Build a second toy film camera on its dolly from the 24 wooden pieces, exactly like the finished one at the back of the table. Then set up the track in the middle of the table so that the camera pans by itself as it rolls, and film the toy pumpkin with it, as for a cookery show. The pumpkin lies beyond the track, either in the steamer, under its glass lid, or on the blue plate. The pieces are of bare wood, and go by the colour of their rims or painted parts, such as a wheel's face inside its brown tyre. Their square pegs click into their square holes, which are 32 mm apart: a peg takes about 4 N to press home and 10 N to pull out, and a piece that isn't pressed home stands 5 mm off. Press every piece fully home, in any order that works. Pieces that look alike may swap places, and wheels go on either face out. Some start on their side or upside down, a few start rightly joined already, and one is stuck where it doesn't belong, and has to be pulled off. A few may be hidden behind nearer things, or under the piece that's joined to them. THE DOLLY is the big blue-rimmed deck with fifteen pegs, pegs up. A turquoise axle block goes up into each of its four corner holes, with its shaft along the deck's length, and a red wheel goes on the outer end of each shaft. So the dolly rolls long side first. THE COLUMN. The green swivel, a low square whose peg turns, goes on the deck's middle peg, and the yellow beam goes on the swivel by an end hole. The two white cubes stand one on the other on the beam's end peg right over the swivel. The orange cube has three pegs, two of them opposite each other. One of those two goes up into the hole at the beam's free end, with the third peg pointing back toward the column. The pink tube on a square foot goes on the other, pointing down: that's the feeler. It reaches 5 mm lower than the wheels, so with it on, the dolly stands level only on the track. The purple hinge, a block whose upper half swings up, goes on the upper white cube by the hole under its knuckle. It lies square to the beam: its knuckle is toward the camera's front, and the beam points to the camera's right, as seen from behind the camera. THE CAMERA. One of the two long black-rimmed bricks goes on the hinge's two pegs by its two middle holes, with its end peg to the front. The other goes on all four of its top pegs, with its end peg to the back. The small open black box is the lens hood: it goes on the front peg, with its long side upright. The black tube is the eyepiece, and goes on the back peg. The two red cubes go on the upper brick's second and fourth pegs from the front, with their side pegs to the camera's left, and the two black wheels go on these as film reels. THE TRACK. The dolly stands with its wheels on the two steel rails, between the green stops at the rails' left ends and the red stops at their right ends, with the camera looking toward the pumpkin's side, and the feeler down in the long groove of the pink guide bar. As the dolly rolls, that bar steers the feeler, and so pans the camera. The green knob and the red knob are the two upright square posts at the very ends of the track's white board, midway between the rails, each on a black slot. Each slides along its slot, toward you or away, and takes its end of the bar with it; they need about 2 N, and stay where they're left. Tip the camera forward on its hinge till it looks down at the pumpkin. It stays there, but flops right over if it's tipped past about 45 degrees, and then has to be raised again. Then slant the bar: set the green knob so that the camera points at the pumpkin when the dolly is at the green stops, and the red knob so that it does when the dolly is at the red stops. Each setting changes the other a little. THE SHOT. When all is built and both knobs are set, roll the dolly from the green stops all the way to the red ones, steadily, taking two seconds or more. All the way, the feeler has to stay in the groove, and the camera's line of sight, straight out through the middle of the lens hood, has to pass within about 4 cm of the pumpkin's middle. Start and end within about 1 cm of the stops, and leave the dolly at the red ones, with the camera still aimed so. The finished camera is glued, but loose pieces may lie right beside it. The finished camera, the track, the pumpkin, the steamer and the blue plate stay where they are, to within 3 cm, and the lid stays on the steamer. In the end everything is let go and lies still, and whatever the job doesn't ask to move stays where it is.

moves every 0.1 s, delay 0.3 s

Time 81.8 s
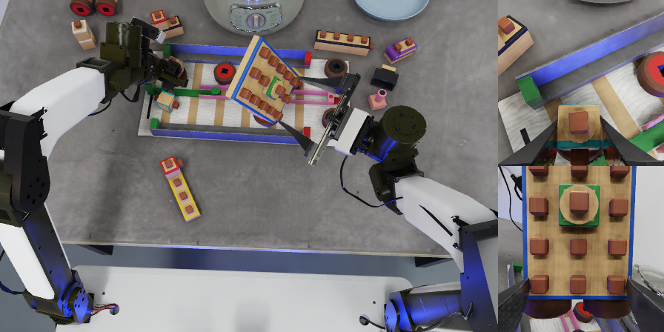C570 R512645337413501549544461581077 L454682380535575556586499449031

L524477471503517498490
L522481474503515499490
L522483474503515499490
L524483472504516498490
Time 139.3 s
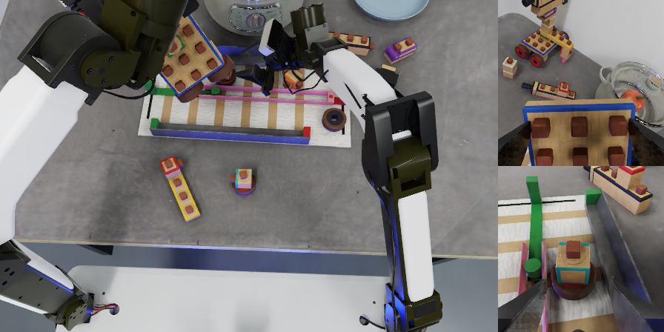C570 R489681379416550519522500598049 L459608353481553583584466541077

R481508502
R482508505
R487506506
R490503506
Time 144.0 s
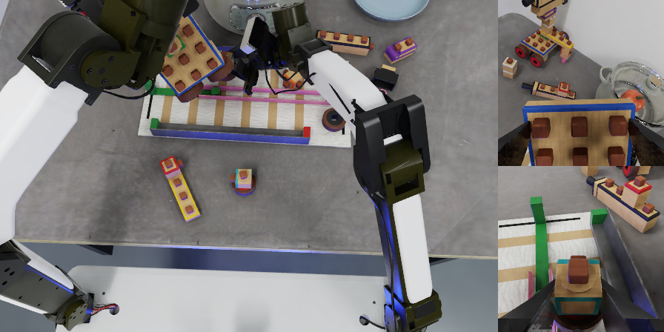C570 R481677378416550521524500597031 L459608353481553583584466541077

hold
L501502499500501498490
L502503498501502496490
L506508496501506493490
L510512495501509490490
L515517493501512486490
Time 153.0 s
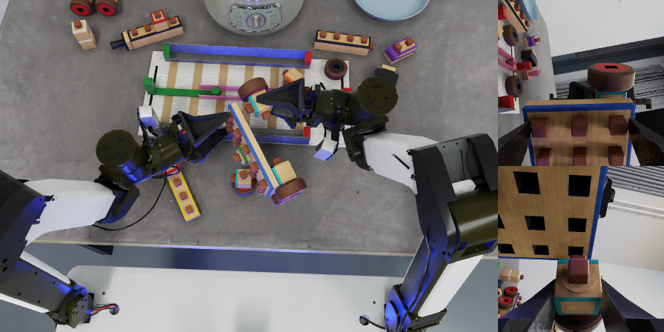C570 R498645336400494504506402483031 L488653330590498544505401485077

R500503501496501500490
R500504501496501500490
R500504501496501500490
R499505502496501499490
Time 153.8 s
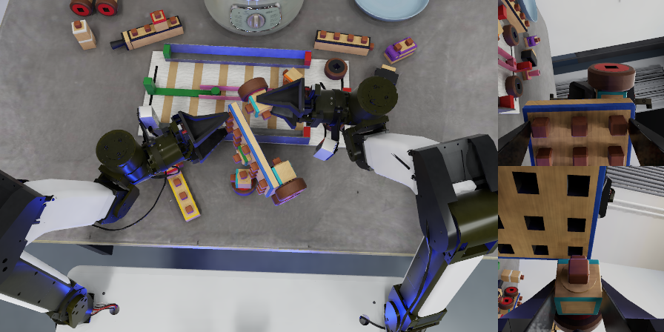C570 R498645336400494504505402483031 L488653330590498544505401485077

R500504501497501500490
R500505502496501500490
R499505502495501499490
R499505502495501499490
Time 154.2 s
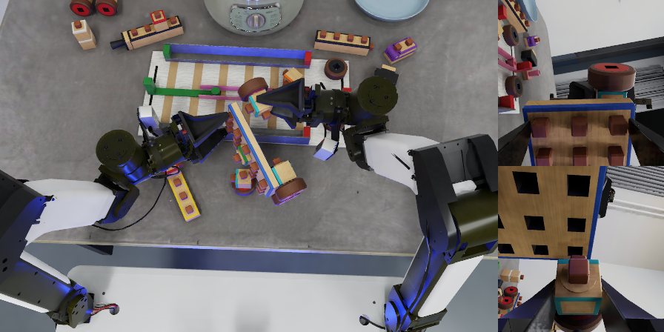C570 R498644336400494504505402482031 L488653330590498544505401485077

R500505502496501499490
R500503501497501500490
R500503501497501500490
R500503501497501500490
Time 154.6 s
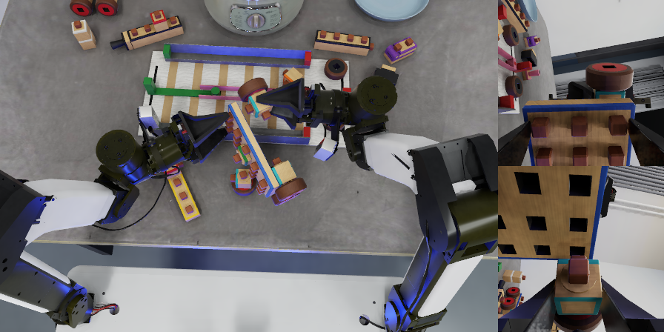C570 R498645336400494504505401484031 L488653330590498544505401485077

R500504502496501500490
R500505502496501499490
R499505502495501499490
R499505502496501499490
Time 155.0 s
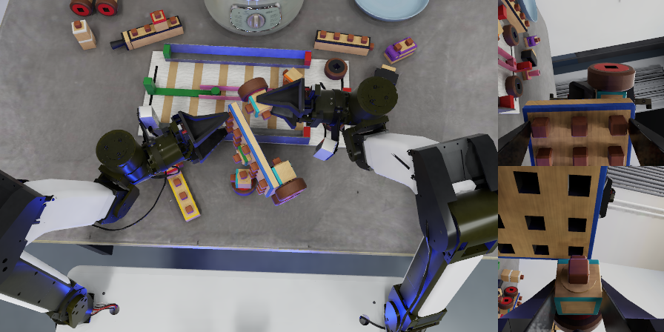C570 R498645336400494504506402482031 L488653330590498544505401485077

R500503501497501500490
R500503501497501500490
R500503501496501500490
R500504501496501500490
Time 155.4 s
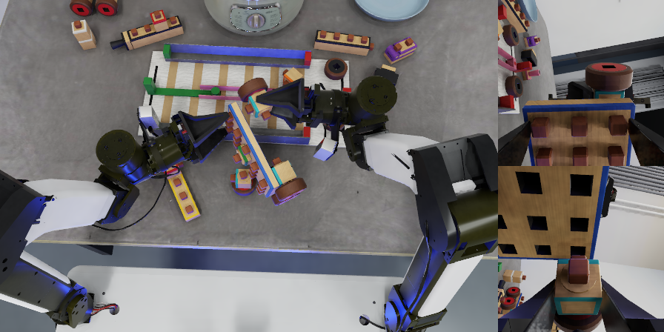C570 R498645336400494504505402483031 L488653330590498544505401485077

R500504501496501500490
R500505502496501499490
R499505502495501499490
R500505502496501499490
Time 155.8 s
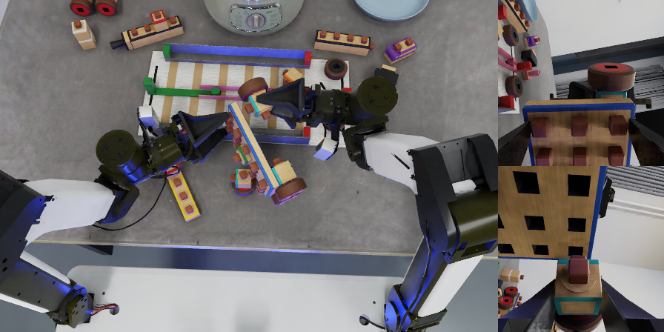C570 R498644336400494504506402482031 L488653330590498544505401485077

R500504501497501500490
R500503501497501500490
R500503501496501500490
R499505502495501499490
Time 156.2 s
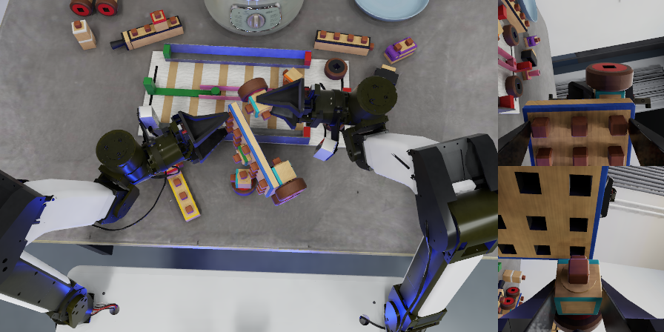C570 R498645336400494504505402483031 L488653330590498544505401485077

R500505502496501499490
R500504502496501500490
R500503501497501500490
R500504501497501500490
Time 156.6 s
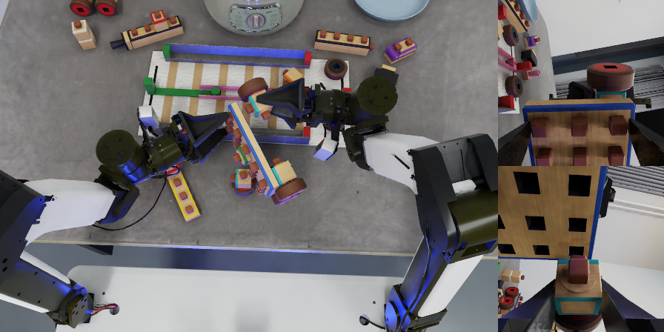C570 R498645336400494504505402483031 L488653330590498544505401485077

R500505502496501499490
R500505502496501499490
R500505502496501499490
R500503501496501500490
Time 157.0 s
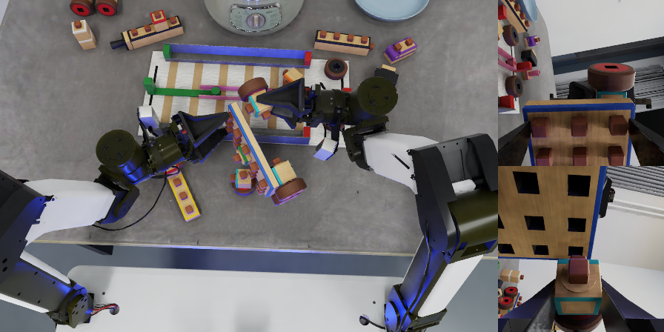C570 R498645336400494504506402483031 L488653330590498544505401485077

R500503501497501500490
R499503501496501500490
R498505502495501500490
R497505501495500500490
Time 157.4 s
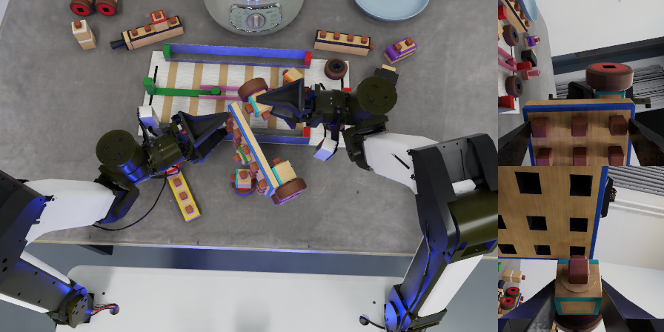C570 R498645336400494504505402483031 L488653330590498544505401485077

R496505501495500500490
R496505501495501500490
R496505501495501500490
R497505501496501499490
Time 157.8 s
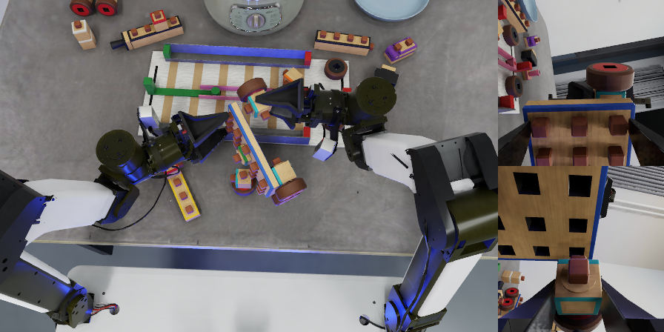C570 R498645336400494503506402484031 L488653330590498544505401485077

R499505501496501499490
R499504502496501499490
R500503502496501500490
R500503501496501500490
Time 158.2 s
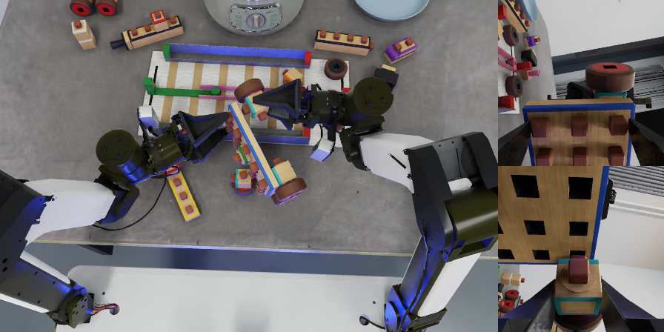C570 R497645336400494503506401485031 L488653330590498544505401485077

R500504501497501500490
R499505502496501499490
R499505502496501499490
R500505502496501499490
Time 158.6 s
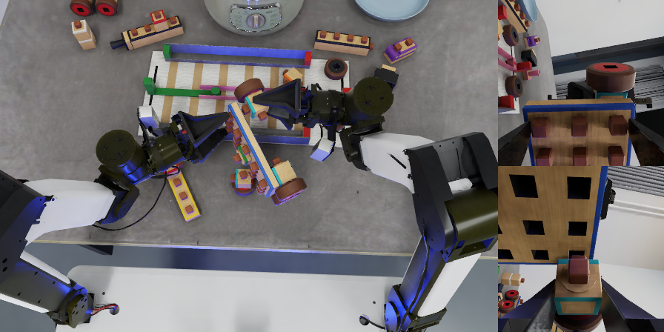C570 R497645336400493503506401484031 L488653330590498544505401485077

R500503501497501500490
R500503501497501500490
R500504501496501500490
R500505502496501499490
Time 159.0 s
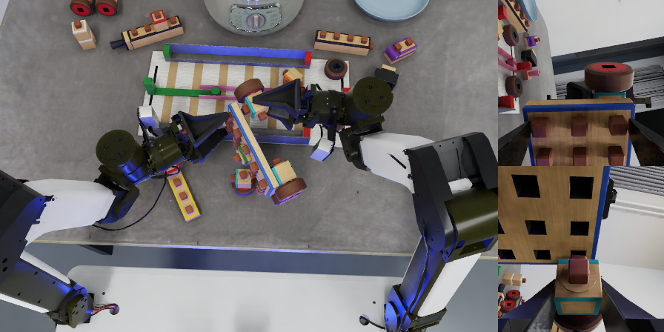C570 R496645336400494503506401485031 L488653330590498544505401485077

R499505502496501499490
R499505502496501499490
R500504501496501500490
R500503501496501500490
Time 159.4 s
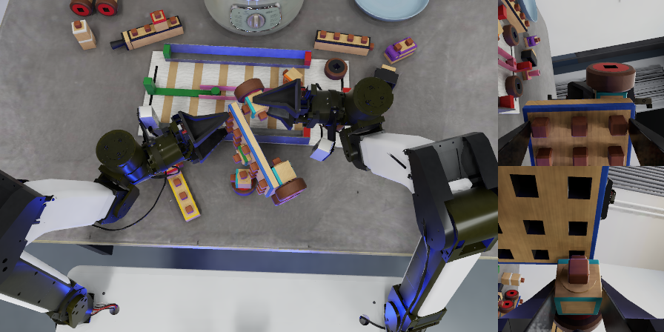C570 R496645336400494503506401484031 L488653330590498544505401485077

R500503501496501500490
R499505502496501499490
R500505502496501499490
R500505501496501500490
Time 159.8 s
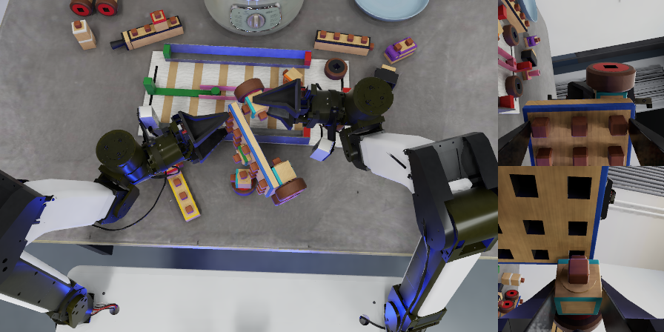C570 R496645336400493503506401484031 L488653330590498544505401485077

R500504501497501500490
R500504501496501500490
R499505502495501499490
R499505502496501499490
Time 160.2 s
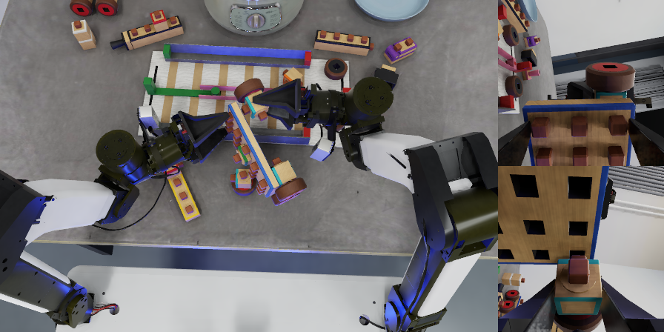C570 R496645336400493503506401484031 L488653330590498544505401485077

R500505502496501499490
R500504501497501500490
R499504501497501500490
R499504501496502499490
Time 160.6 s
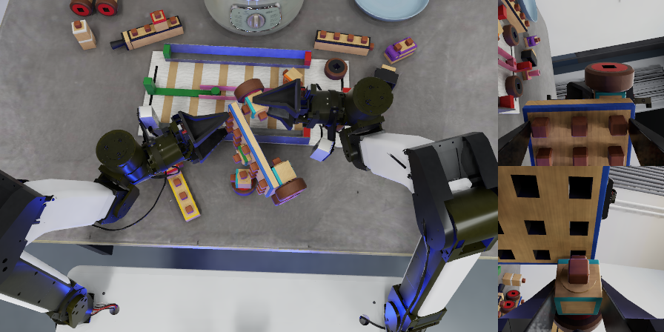C570 R496645336400494503506401485031 L488653330590498544505401485077

R498506501494502499490
R498506501495501499490
R499505501496501499490
R500505502496501499490
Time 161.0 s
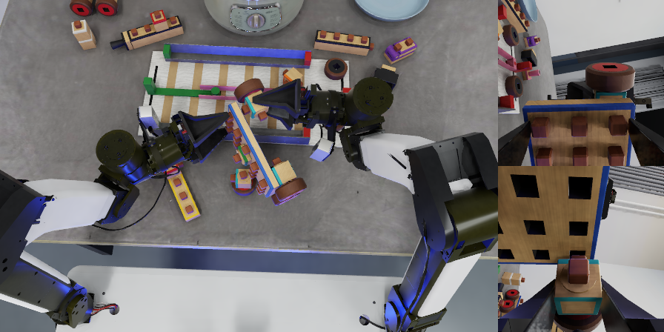C570 R496645336400494504506401485031 L488653330590498544505401485077

R500505502496501500490
R500504501496501500490
R500504501496501500490
R500505502496501499490
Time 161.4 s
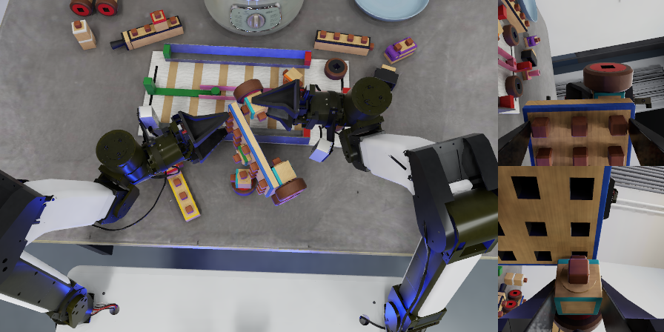C570 R496645336400494504505401486031 L488653330590498544505401485077

R500505502496501499490
R499505501496501499490
R500504501496501500490
R500503501497501500490
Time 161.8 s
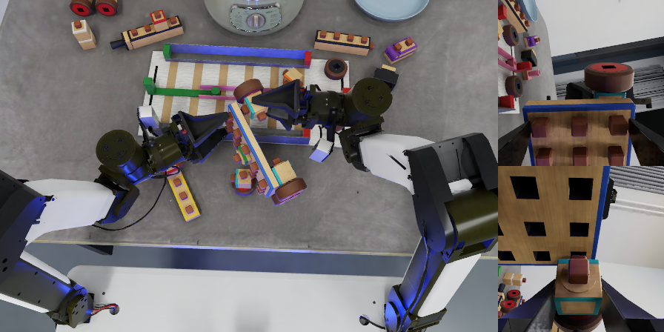C570 R496645336400494504506401486031 L488653330590498544505401485077

R500503501497501500490
R499505502496501499490
R500505502496501499490
R500505502496501499490
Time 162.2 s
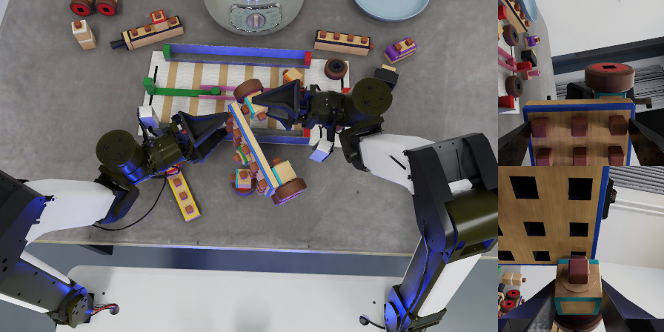C570 R496645335400494504506401485031 L488653330590498544505401485077

R500504501496501500490
R500504501496501500490
R499504501496501500490
R499505502496501499490
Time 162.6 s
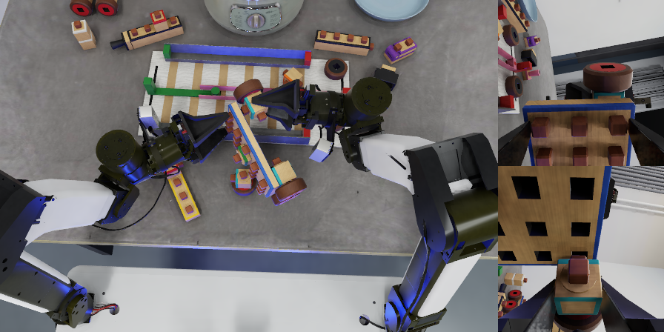C570 R496646336400494504505401486031 L488653330590498544505401485077

R500505502496501499490
R500505502496501499490
R500504501497501500490
R500504501497501500490
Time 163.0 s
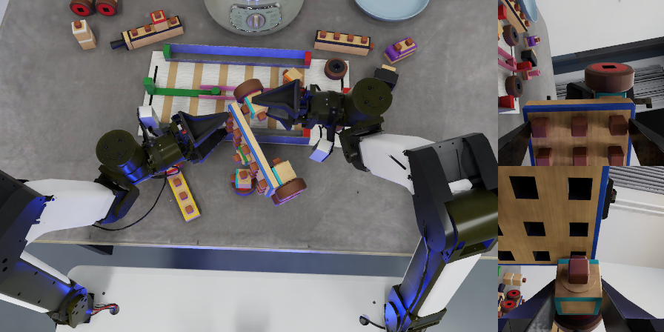C570 R496645336400494504506401486031 L488653330590498544505401485077

R500504501496501499490
R499505502495501499490
R499505501496501499490
R500504501497501500490
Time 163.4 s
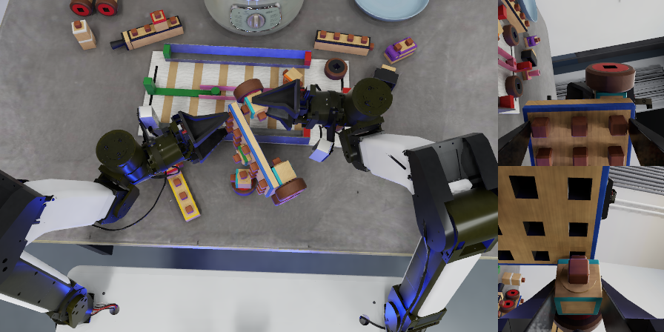C570 R496645336400494504506401485031 L488653330590498544505401485077

R500504501497501500490
R500504501496501500490
R499506501495501499490
R498506501495501499490
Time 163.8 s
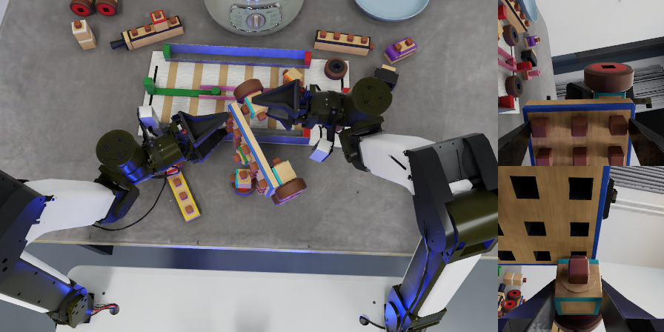C570 R496645336400494504506401485031 L488653330590498544505401485077

R497506500495501499490
R497505499496501499490
R497505499496501499490
R497504499496500500490
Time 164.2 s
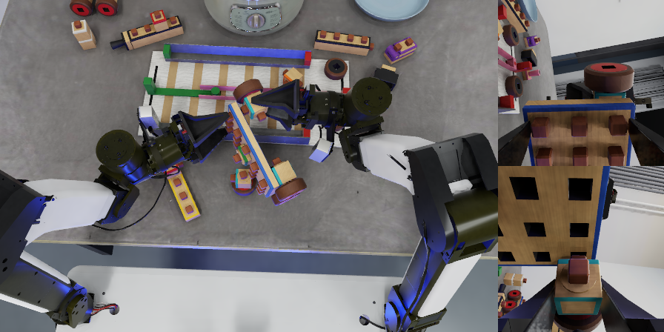C570 R496645335400494504506401486031 L488653330590498544505401485077

R498505499496500500490
R499505500496501499490
R499506500496501499490
R499507500496501499490
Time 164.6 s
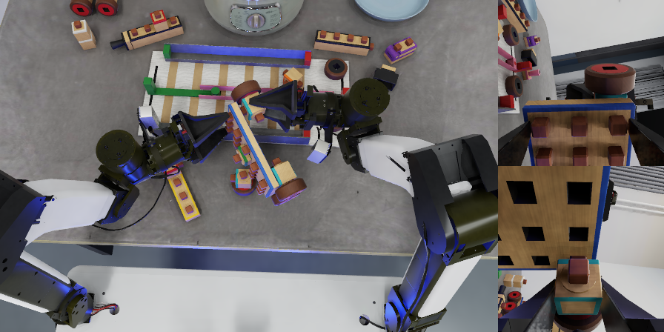C570 R495645335400494504506401486031 L488653330590498544505401485077

R499507502497500499490
R498506503497500499490
R498505502496500499490
R499503502496501499490
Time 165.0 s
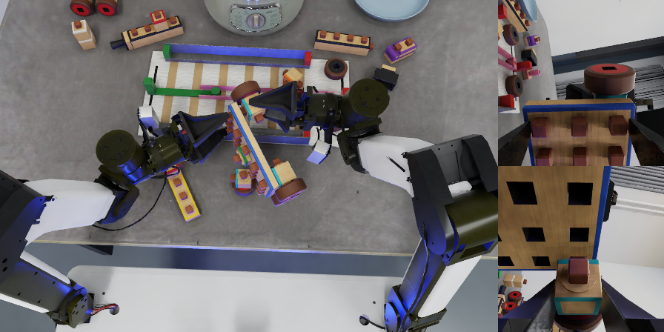C570 R495645335400494504506401486031 L488653330590498544505401485077

R499503500496501499490
R500502499496501500490
R501502498496501500490
R501503497496500500490
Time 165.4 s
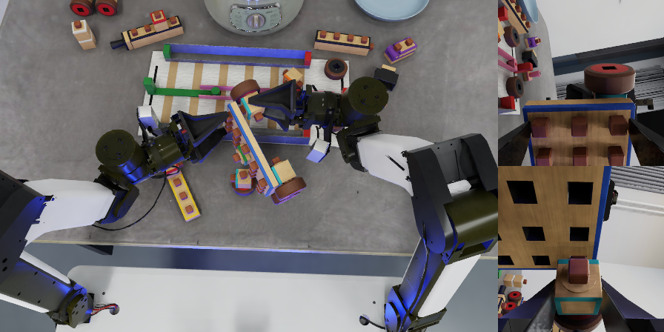C570 R495645335400494504505401486031 L487653330589498545505401485077

R501505498497500499490
R501506498497500499490
R500507500497500499490
R499507501497500499490
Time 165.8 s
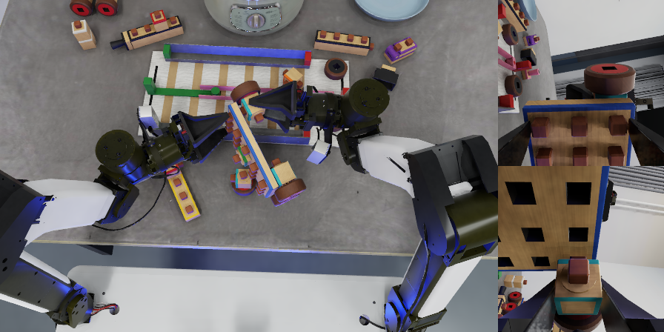C570 R495645335400494504506401487031 L488653329590498544505401485077

R498506500497500499490
R498505499496499499490 L500500500
R496505497496498499490 L501499500
R495506494496497499490 L501499500
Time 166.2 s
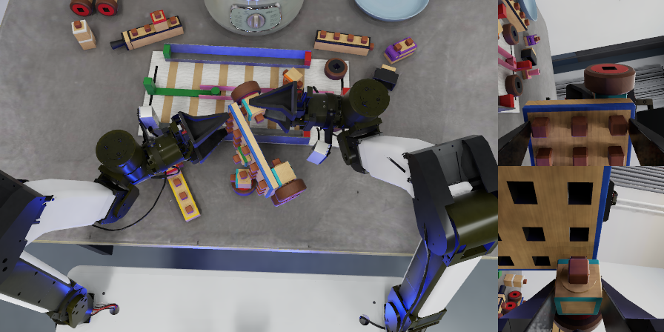C570 R495645335400494504505401486031 L488653329590498544505401485077

R496506495496498499490
R495506494496497499490 L501500500500501500490
R493506492496496499490 L502500500
R494506492496496499490 L502499500
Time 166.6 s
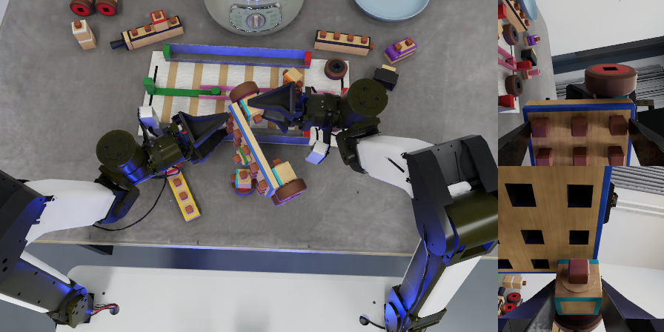C570 R494645334400494503506401486031 L488653329590498544505401485077

R493506490496495499490 L503499500
R491506487496494498490 L503499500
R492506488496495498490 L503499500
R492506486497494498490 L503499500
R491507484497492498490 L504499499
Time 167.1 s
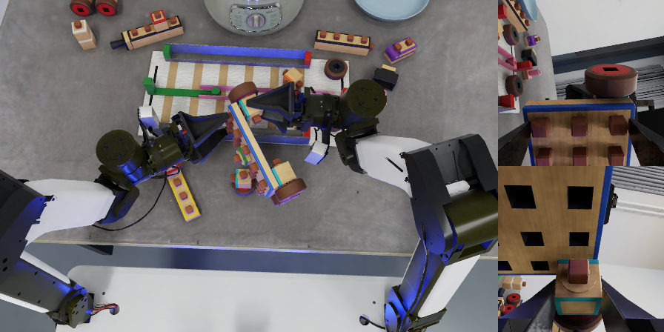C570 R494645334400494503506401486031 L488653330590498544505401485077

R492507483496492498490 L504499499
R490507481496491498490 L504499499
R488507478497490498490 L505499498499502500490
R488507478497490498490 L505498498
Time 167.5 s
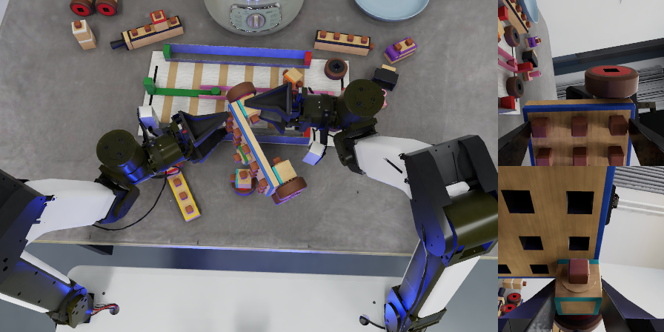C570 R493646334400494504505401486031 L488654330589498545505401486077

R487507476497489498490 L505499498
R500500500500500500490 L500500500500500500490
hold
R498501498
R498501497
R498501497
R498501498499499500514
R498501498499499500513
R498502498499499500510
R500504499
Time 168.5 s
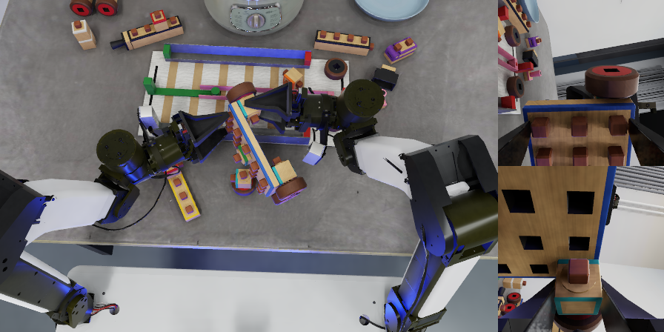C570 R493646334400494504506401486031 L488654330589498545505401486077

R500504500497500499500
R500505500496500499500
R500505500496500499500
R500505500497500499500
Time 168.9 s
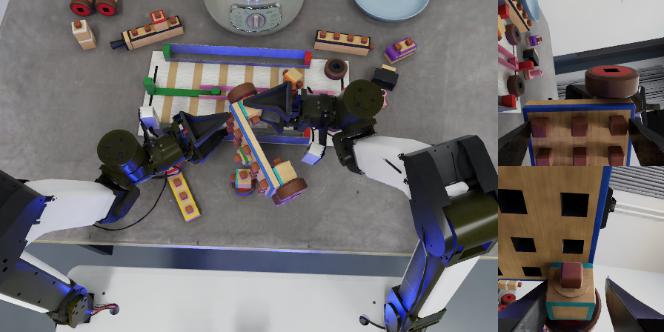C570 R493645334400493503506402483042 L488654330589499545505401486077

R500505500497500499500
R501505500497500499500
R502505500496500499500
R507505501496500499500
R510506501496501499500
R516506501496501499500
R520506500496500499500
R521505500497500499500 L495499503500498500490
R519505499496500499500 L491498506501497499490
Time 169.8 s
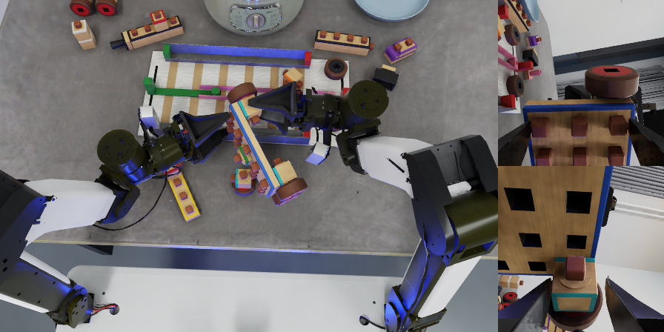C570 R495645334400493503506402484042 L488654330589498545505401486077

R512505499496500499500 L479498512501494499490
R508504500496500500500 L471498516501491500490
R504504500496500500500 L479501510499493501490
R502505500495500499500 L479501510499493500490
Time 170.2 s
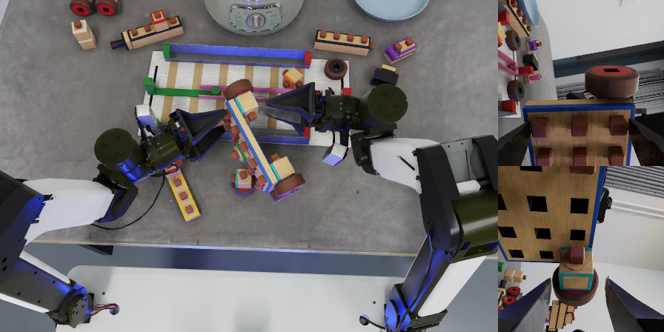C570 R502646334400494503505402483042 L485653332588497547505401485077

R501507500494500499500 L473504513499492501490
R501507499493501499500 L466503517499490501490
R501506500494501499500 L478501510500493500490
R500506500492501498500 L479502510499494500490
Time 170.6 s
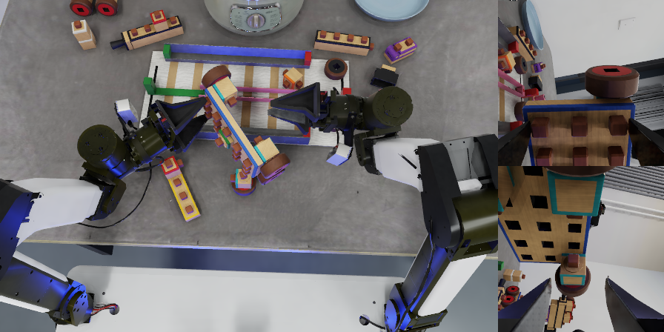C570 R504645333400494503506402482042 L478652337584497554506401485077

R500507500490502498500 L473502513499492500490
R500509499489503498500 L466502518499489500490
R500508500491503499500 L477502512499493500490
R500510499488503497500 L478501512500493500490
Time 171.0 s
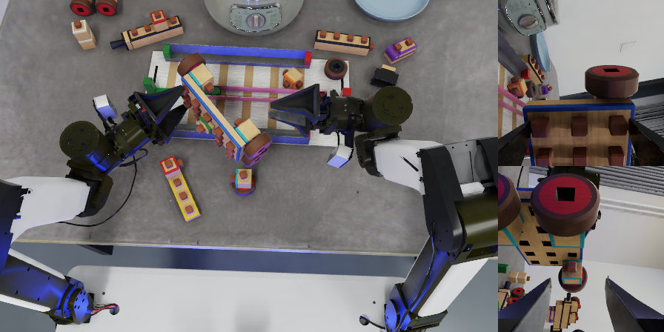C570 R504646333400495503505401487042 L466652343576497565508401486077

R500513497483504496500 L473501515500492500490
R500513498484504497500 L477500513500493500490
R500515497483505496500 L483500509500495500490
R501516495479505495500 L487500507499496500490
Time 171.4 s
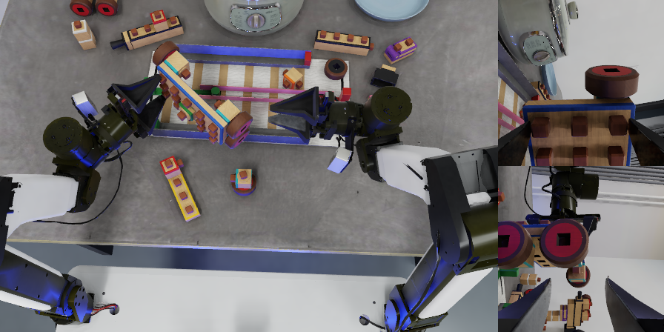C570 R504648331400498506502400497042 L456653349568497573509401488077

R500518494476506494507 L492501504
R501520494475506494507 L497502502
R501520493475506494500
R501520493475506494500
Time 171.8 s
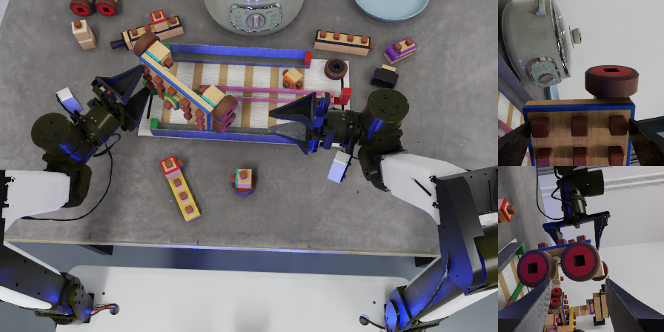C570 R504651330401502510499401514042 L449652353563497578510401488077

R500520492475506494500
R501520492475506494500
R501520491475506494500
R501520491475506494500
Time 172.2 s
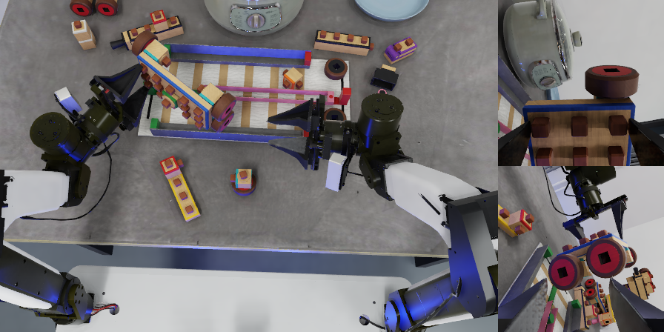C570 R504657327402513516495410543049 L448652354562497578510401488077

R501520491475506494500
R502520490475506494500
R502519490476505494500
R502518490476505494500
